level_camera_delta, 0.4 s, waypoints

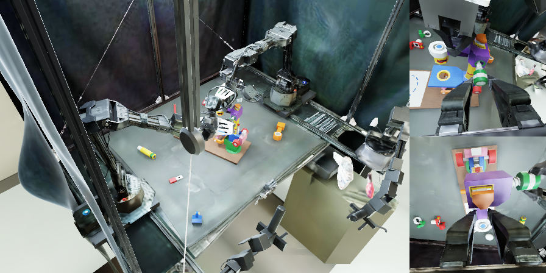R 89 790 956, -1 100 -2, -58 -2 -82, 18. L 91 792 867, 57 41 71, 82 -26 -51, 23. Camera 1017, 0 71 71, 100 0 0

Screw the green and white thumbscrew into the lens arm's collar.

R500500500500500500482 L501497503501500499477
